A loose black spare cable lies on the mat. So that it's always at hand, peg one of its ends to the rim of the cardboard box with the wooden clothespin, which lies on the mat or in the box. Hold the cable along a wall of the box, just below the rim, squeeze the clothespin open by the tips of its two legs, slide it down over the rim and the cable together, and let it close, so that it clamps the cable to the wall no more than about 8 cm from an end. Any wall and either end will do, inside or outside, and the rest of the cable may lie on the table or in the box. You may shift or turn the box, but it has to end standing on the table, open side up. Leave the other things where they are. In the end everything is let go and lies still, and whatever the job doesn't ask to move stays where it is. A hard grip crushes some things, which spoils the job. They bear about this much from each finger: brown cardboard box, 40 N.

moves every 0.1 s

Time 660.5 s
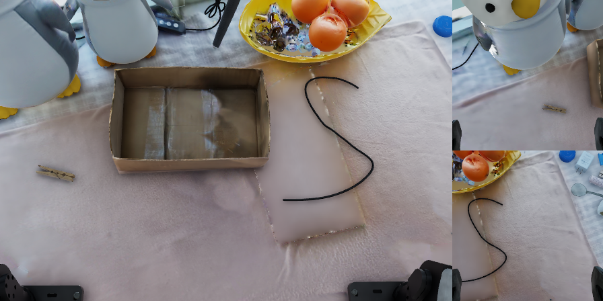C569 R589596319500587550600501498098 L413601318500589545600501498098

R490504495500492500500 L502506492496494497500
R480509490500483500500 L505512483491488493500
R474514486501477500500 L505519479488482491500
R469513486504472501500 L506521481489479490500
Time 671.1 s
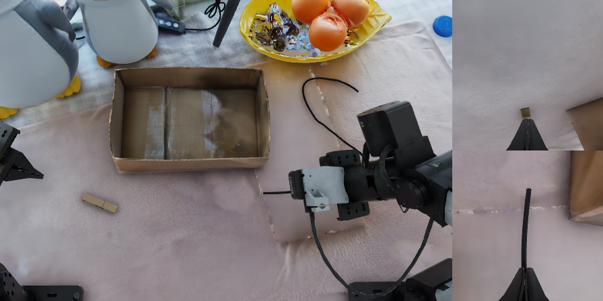C569 R534664295444582516486472595003 L428663301548588494544482588000

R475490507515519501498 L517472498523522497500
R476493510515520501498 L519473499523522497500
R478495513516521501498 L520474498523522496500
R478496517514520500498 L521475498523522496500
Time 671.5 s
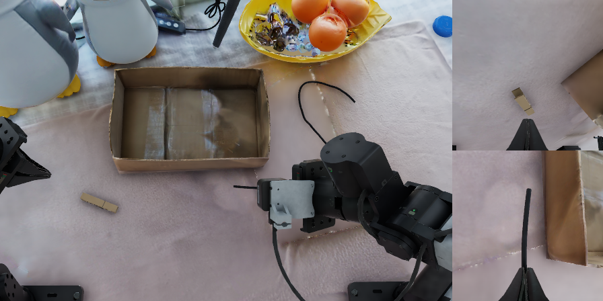C569 R522662296443574536497455589003 L434657300549587502560464572000

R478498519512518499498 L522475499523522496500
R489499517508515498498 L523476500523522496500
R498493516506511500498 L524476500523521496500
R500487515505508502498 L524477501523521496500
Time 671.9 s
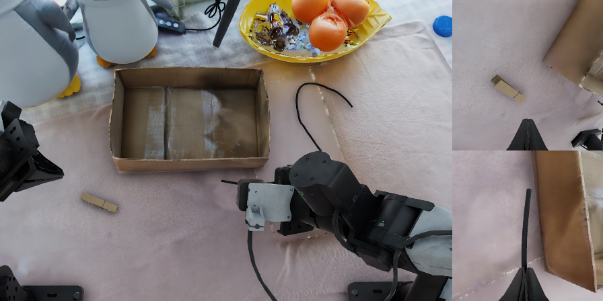C569 R518665298450574545505451587003 L441652299552585508572451550000

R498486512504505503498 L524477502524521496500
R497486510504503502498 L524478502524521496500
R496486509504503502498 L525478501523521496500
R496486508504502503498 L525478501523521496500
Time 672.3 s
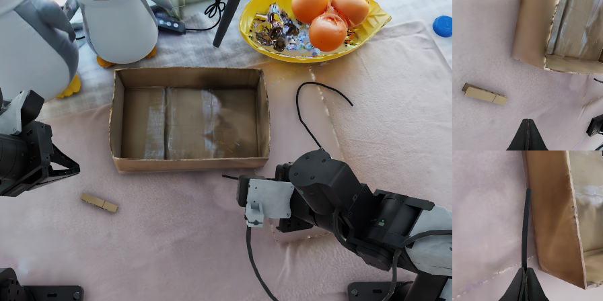C569 R518664299451573548507449586003 L448648300557581514578442523000

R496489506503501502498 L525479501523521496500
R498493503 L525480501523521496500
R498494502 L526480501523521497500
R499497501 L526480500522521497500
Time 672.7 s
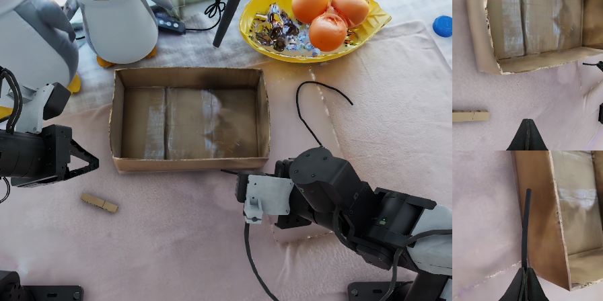C569 R518662300450571549509448585003 L456645301562577518579438493000

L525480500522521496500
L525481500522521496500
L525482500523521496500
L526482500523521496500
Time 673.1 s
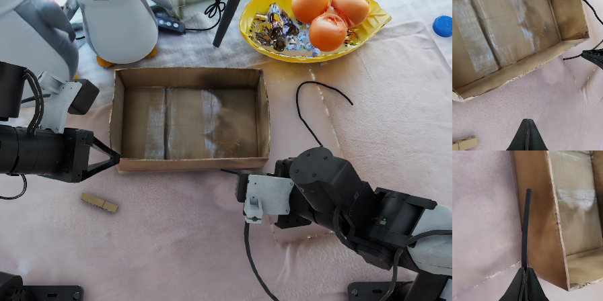C569 R518662300450571550509447585003 L464642302567571520573441466000

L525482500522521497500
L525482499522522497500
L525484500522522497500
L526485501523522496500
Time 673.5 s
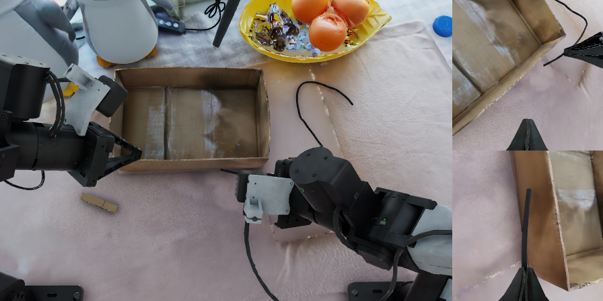C569 R518662300450571550509447585003 L472639303573566520562449440000

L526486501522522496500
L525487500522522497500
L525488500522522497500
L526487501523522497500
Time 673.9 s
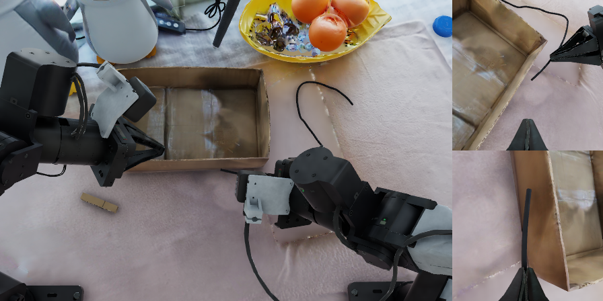C569 R518662300450571550509447585003 L480639304578561516547462420000

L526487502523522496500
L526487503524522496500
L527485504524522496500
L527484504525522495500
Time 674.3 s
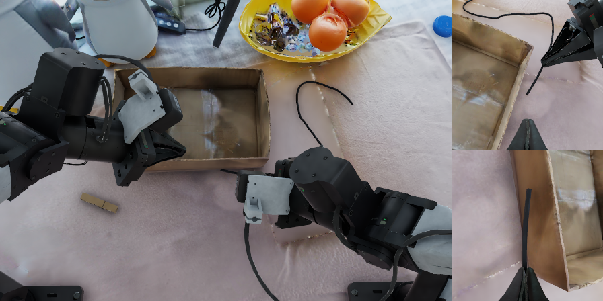C569 R518661300450571550509447585003 L488642304581558510529476407000

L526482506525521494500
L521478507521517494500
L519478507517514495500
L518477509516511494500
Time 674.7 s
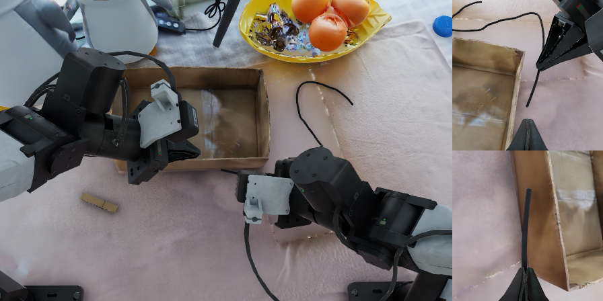C569 R518661300450571550509447585003 L493644305582557505514488402000

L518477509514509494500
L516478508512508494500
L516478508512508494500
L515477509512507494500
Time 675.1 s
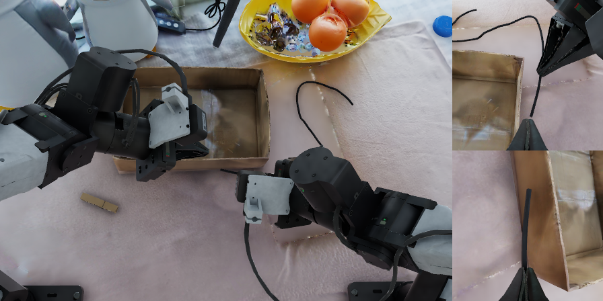C569 R518661300450571550509447585003 L496645305583556504509494401000

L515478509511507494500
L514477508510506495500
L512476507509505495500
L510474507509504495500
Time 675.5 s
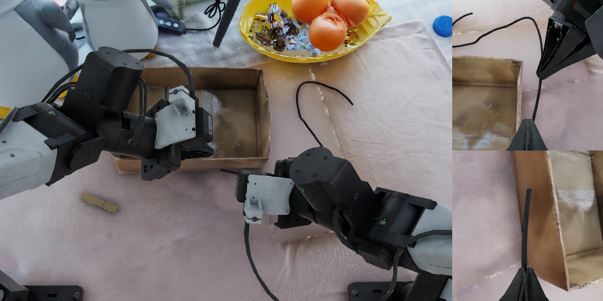C569 R518661300450571550509447585003 L497646305583555502505496400000

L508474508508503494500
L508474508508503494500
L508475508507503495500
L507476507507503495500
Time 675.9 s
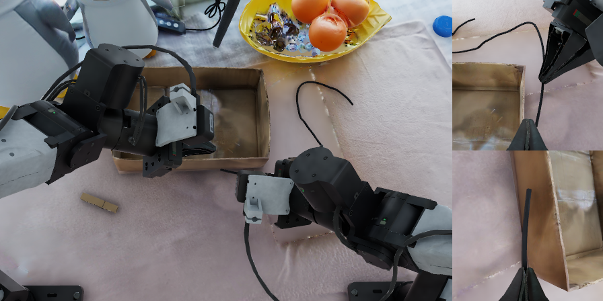C569 R518661300450571550509447584003 L498643307584554503504499400000

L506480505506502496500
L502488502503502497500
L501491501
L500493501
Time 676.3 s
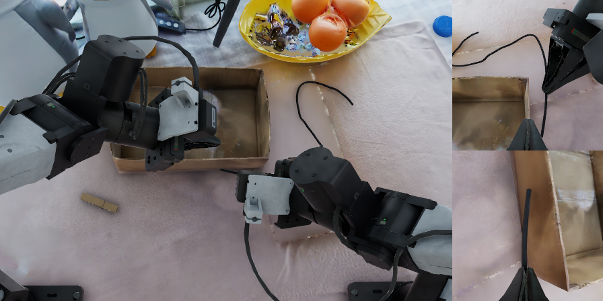C569 R518661300450571550509447584003 L500640307586551503502502400000

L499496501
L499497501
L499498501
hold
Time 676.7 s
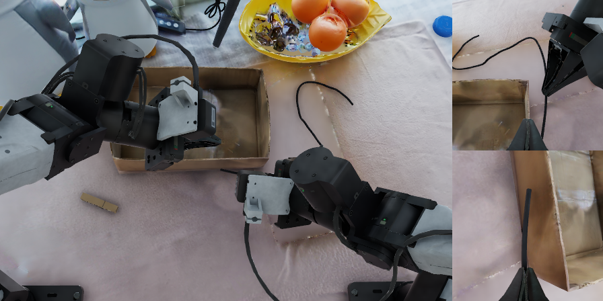C569 R518661300450571550509447584003 L500640307586551503502503400000

hold
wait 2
L495501499496492501500
L489501497492485502500
L484505496487479503500
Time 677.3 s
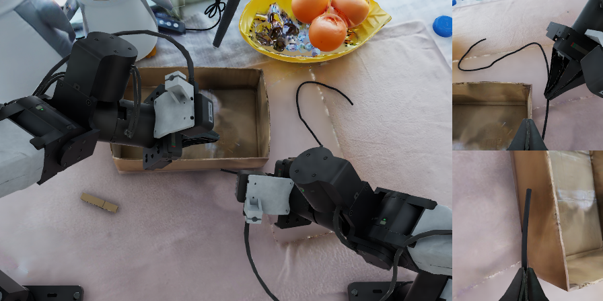C569 R518661300450571550509447584003 L499636307587549508508502400000

L480515494483475504500
L480522494481474505500
L480523495481473506500
L480522496481472505500
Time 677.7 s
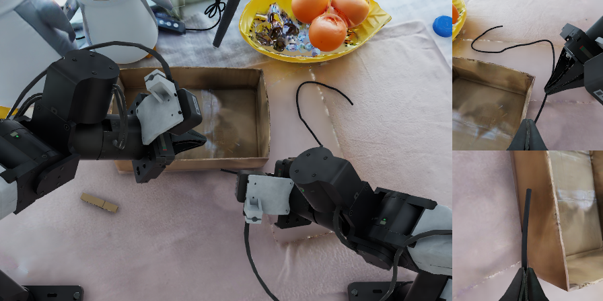C569 R518661300450571550509447584003 L494635306583552521530490405000

L479524495480472506500
L477526495480472506514
L477526496480471506506
L477526497481471506500
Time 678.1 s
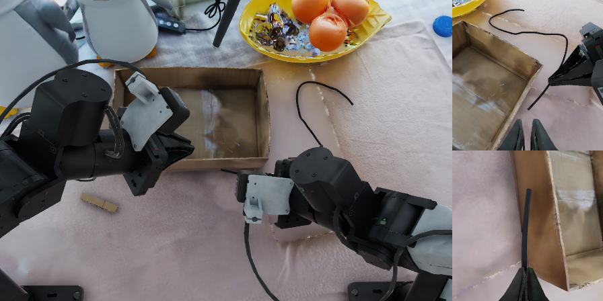C569 R518661300450571550509447584003 L489636304576558531552476418006

L477526497481471505500
L476526497482471505507
L476526497482471505507
L476526497483471506507
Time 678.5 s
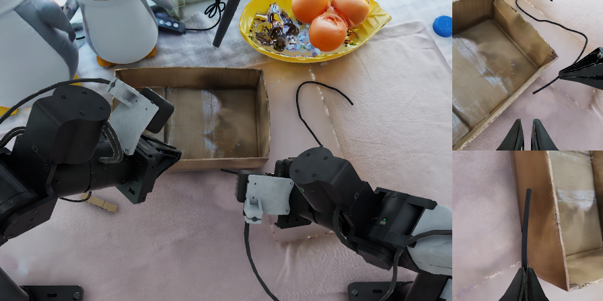C569 R518661300450571550509447584003 L484638302566565538570465437010

L476525498483471506500
L476522499484470505506
L477518500486470504500
L478514501487470504506
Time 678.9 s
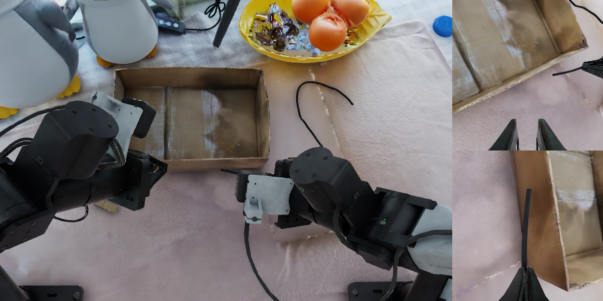C569 R518661300450571550509447584003 L478644299552575540584461463017

L479512502487470503500
L481508503488470503506
L482506503489471502500
L483508503489471503505
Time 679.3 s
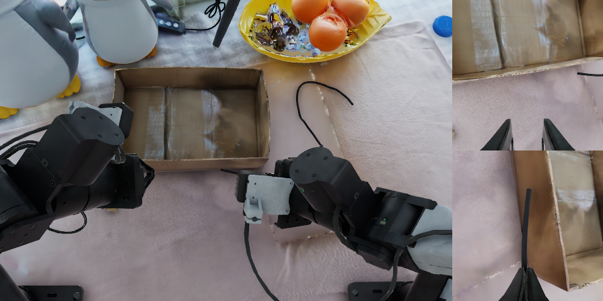C569 R518661300450571550509447584003 L472646297540583540591460492024

L482510502489471503500
L482510502489471503506
L482510501489471503500
L483510501489472504506
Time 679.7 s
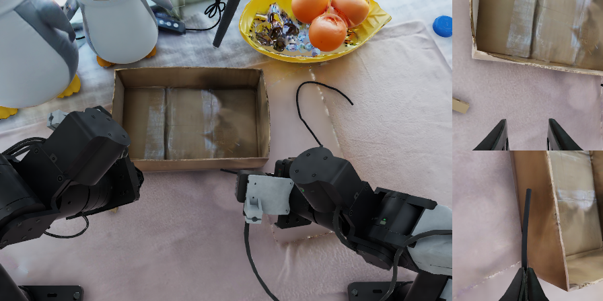C569 R518661300450571550509447584003 L467648295528589535591464521031

L483510501489472504500
L483510502489472504505
L482511502489471504500
L481512502489471504506
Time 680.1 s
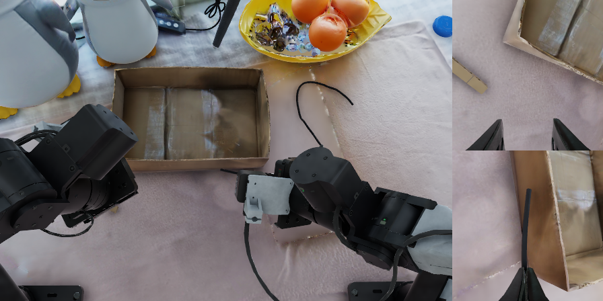C569 R518661300450571550509447584003 L464650293519594529585470543036

L481512501489471504500
L482512501488471504505
L483513500488472504500
L484514499488472504500
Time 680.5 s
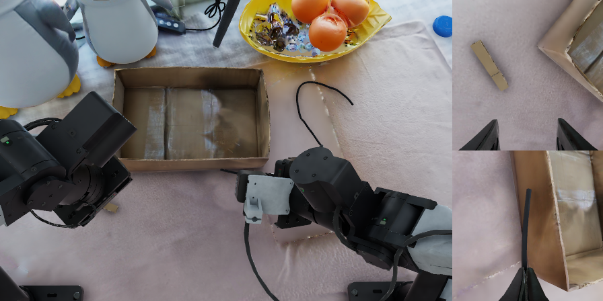C569 R518661300450571550509447584003 L458653293508598518569481570043

L484514497487473504500
L485514497487473503500
L485515497487473503500
L486516496490479503500
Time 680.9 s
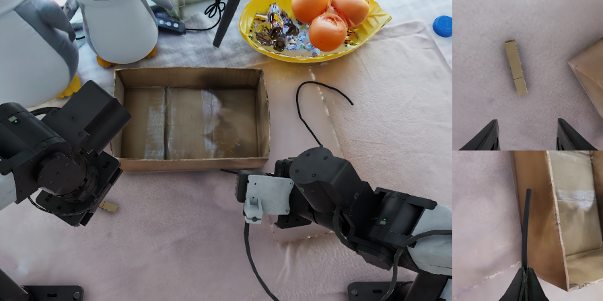C569 R518661300450571550509447584003 L454656291503600507550492587043

L488516497492484503500
L489516496494489503500
L488517495494492504500
L486518493495493505500
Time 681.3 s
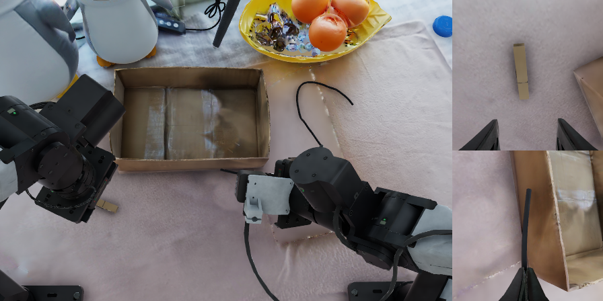C569 R518661300450571550509447584003 L453657292504600504541495591043

L485520492494493505500
L484522491494493505500
L486521491494494505500
L487519491495496506500
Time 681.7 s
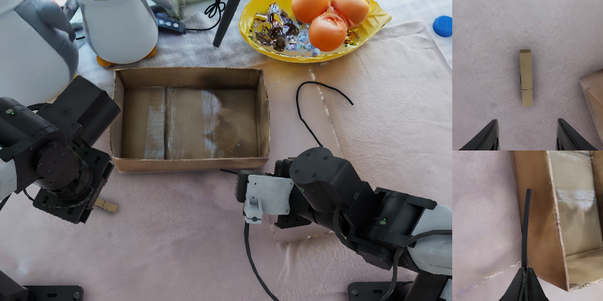C569 R518661300450571550509447584003 L451659291504600502537497593043

L489517492495497505500
L489516492496497505500
L489515492496497505500
L489515492496497506500
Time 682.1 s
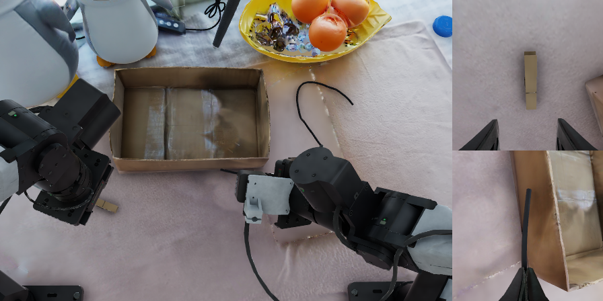C569 R518661300450571550509447584003 L451660290503600500537499593043

L491511494497498505500
L494507498498498503500
L496503500
L497501501
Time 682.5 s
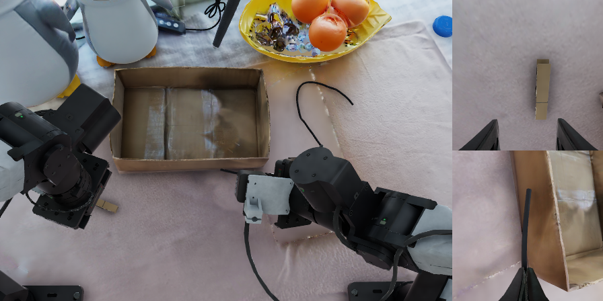C569 R518661300450571550509447584003 L449663289501600497535502594043

L498501501
hold
hold
hold
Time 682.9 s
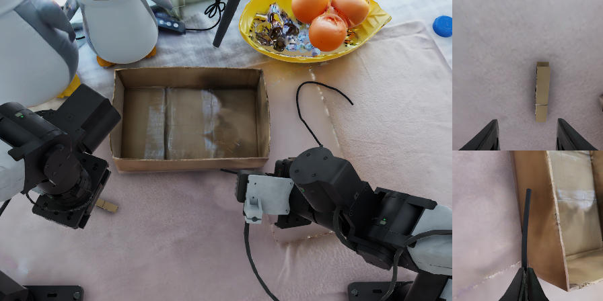C569 R518661300450571550509447584003 L449663289500600498535502594043

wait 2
L501508500
L501515500500501500500
L500517499
L500513498
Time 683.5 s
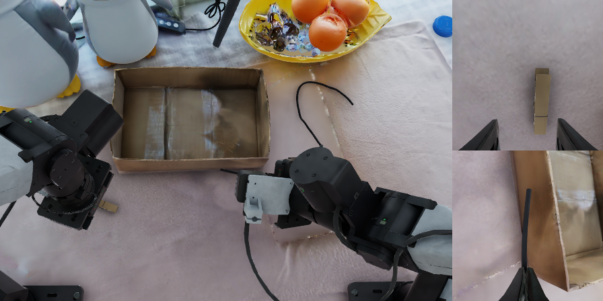C569 R518661300450571550509447584003 L449667290500600498534502594043

L501510500
L501509500
L501509500
L501507500
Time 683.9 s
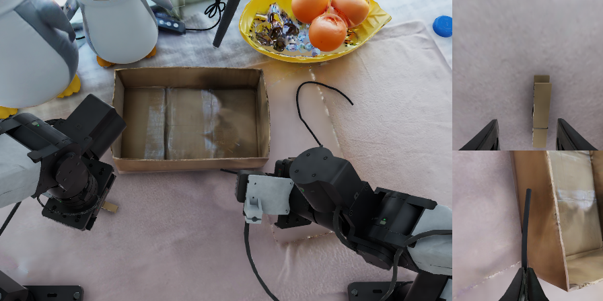C569 R518661300450571550509447584003 L449671290500600498534502594043

L501506500
L501507500
L501506500
L501504500
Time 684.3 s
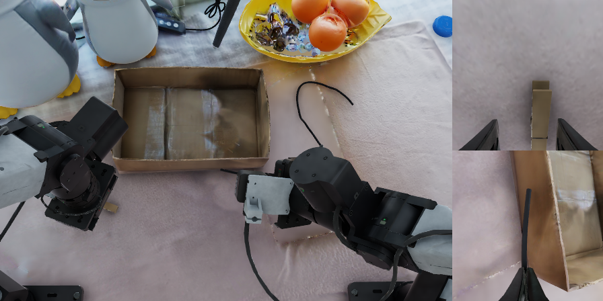C569 R518661300450571550509447584003 L449673290500600498534502594043

hold
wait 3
L500498498
L499497496
L499496495
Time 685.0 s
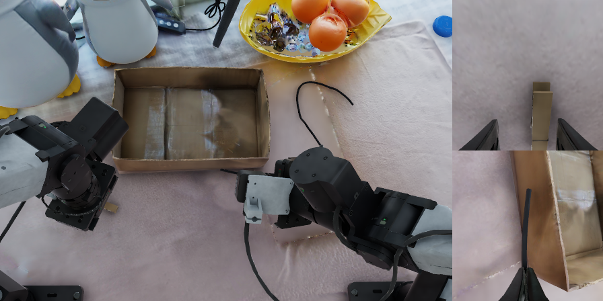C569 R518661300450571550509447584003 L449673290499600497534503594043

L499495494
L498494493
L498494492
L498494492
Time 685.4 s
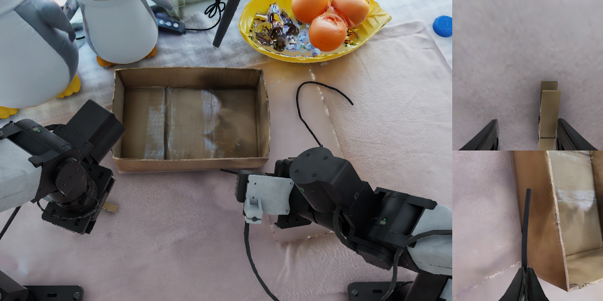C569 R518661300450571550509447584003 L449672289500600498534502594043

L498494492
L498494491
L499494491
L499495491
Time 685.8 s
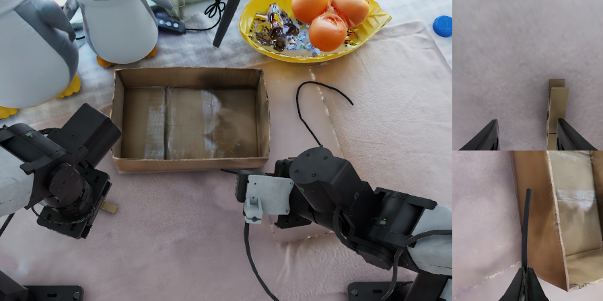C569 R518661300450571550509447584003 L448671287500600498534502594043

L499495491
L496488495498501494500
L495481499496501489500
L495479507494502481500
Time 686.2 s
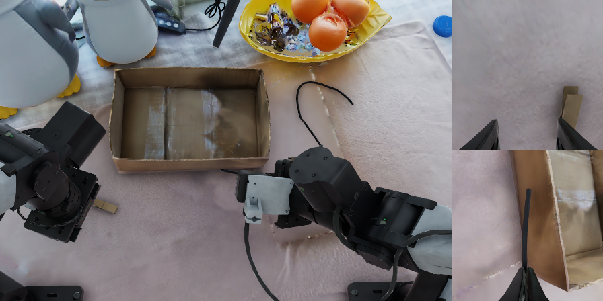C569 R518661300450571550509447584003 L444669285503600494531505595043

L499479513494504475500
L507482514498507479500
L509484514498509479500
L507484514497507480500
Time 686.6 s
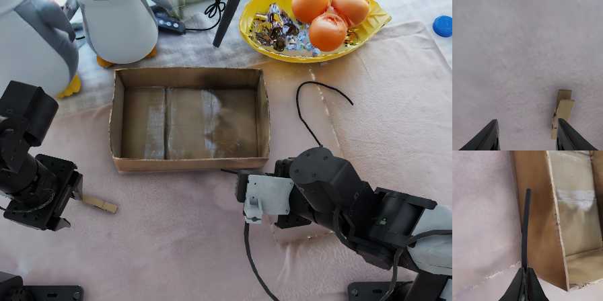C569 R518661300450571550509447584003 L441666287520597487531507595043

L504484517498505480500
L507485515501506484500
L506486513502505485500
L505487513502504486500
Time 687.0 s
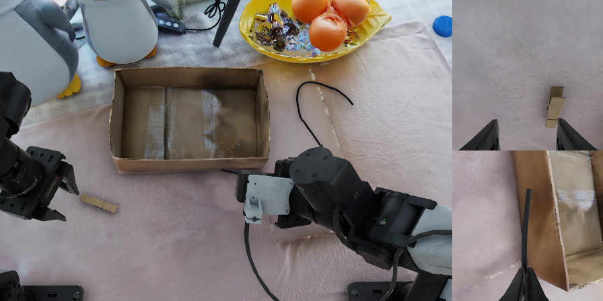C569 R518661300450571550509447584003 L440665289531593482533507594043

L502487514501503486500
L502487514501503486500
L502487515501503486500
L503488514503503488500
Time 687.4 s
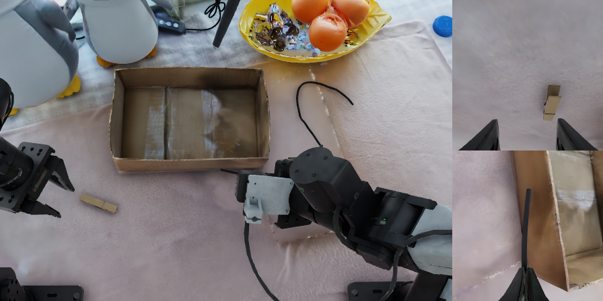C569 R518661300450571550509447584003 L438664290541588478534508594043

L505489513504502491500
L505489511505502494500
L505489510504501495500
L504490510504500496500
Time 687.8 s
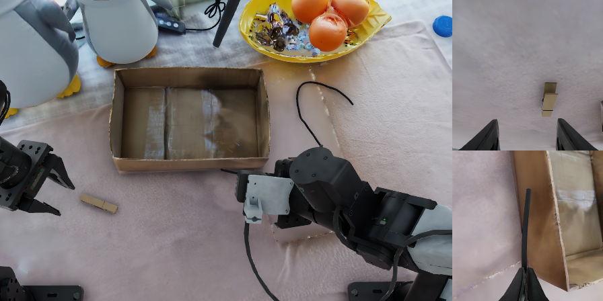C569 R518661300450571550509447584003 L439664291544587478536505593043

L504490510503500496500
L504492508503500497500
L503495504
L501498501
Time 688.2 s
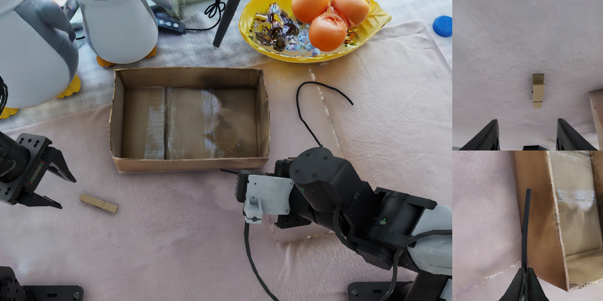C569 R518661300450571550509447584003 L440662293546586480536502593043

hold
hold
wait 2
L505501498503500507500
L511503496506500515500
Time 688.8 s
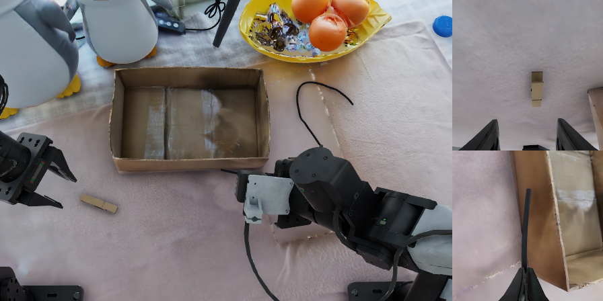C569 R518661300450571550509447584003 L441661294545588482537500593043

L514506494508499521500
L512512488506496524500
L506520484503493527500
L502523486504492528500
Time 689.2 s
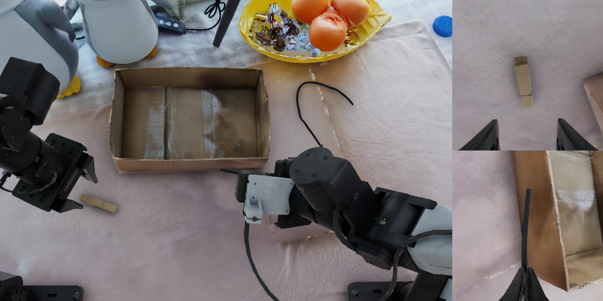C569 R518661300450571550509447584003 L448662293526596491542497591043

L499526488505491528500
L497527490507491527500
L494526492505491521500
L491525493502492515500
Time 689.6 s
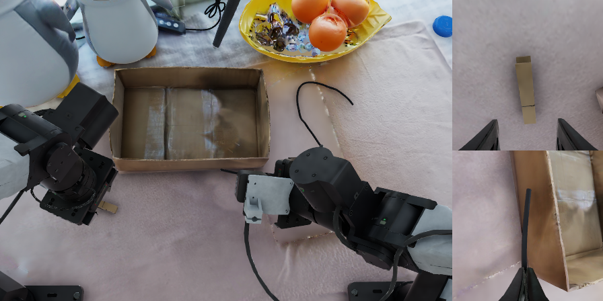C569 R518661300450571550509447584003 L452667291507600497539500592043

L489523493501493510500
L490522492500496507500
L490517490499498506500
L490513489499499506500
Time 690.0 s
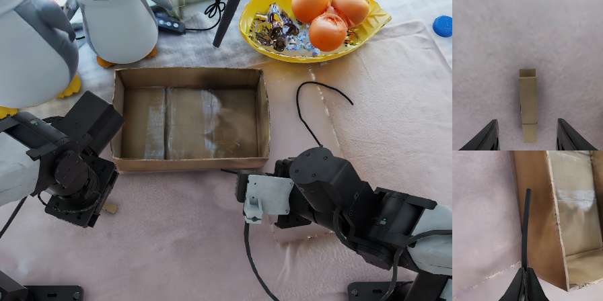C569 R518661300450571550509447584003 L451671291504600499536500593043

L490510488499499506500
L490509487499500505500
L490508486500500505500
L490506486500500504500
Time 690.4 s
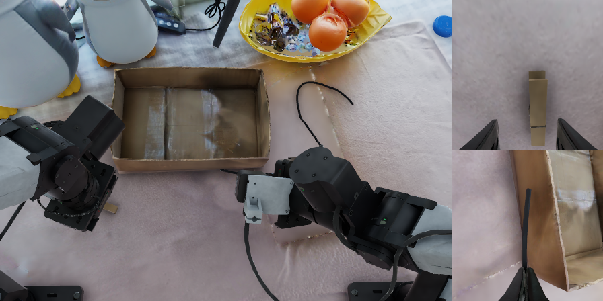C569 R518661300450571550509447584003 L451671290504600498536500593043

L490505486500500504500
L489505486500500504500
L489506485500500505500
L489506485499500505500
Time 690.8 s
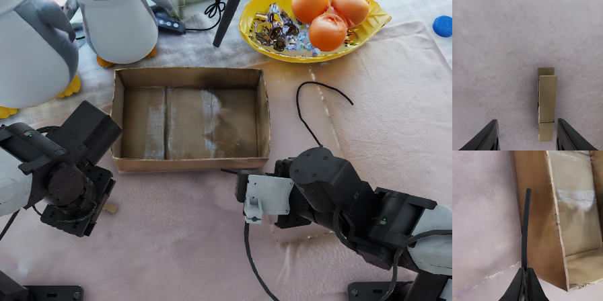C569 R518661300450571550509447584003 L450670288504600499536499593043

L489506485499499505500
L488506485499499505500
L489505486500500504500
L489506486500500504500
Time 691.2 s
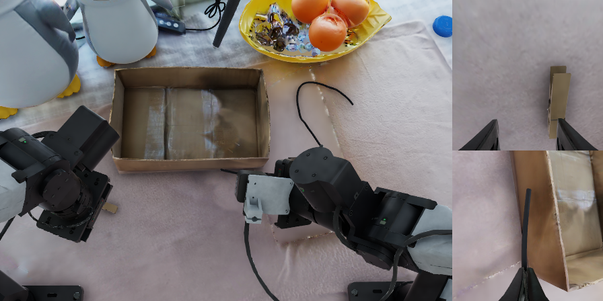C569 R518661300450571550509447584003 L449669286504600499535499594043

L490507488500500505500
L490508489499500505500
L491508491499500505500
L490508491499500505500
L490508491499500505500
